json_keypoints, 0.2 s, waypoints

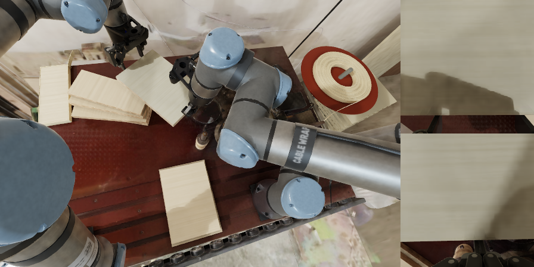R 356 -114 185, 10 7 -99, 59 -81 0, 0. L 591 61 170, -10 -7 -99, -60 80 0, 84. Camera 83 -1 748, 30 -19 -93, -24 -96 12
{"right": {"points": [343.8, -122.2, 303.6, 349.8, -105.3, 184.5, 361.8, -121.8, 184.5]}, "left": {"points": [603.2, 69.4, 289.3, 560.1, 102.3, 170.3, 621.9, 19.0, 170.1]}}

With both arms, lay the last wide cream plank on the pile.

{"right": {"points": [320.3, -116.5, 306.6, 328.0, -98.9, 187.7, 339.6, -115.7, 187.7]}, "left": {"points": [579.2, 61.5, 291.0, 537.2, 95.0, 171.9, 595.8, 9.8, 172.2]}}
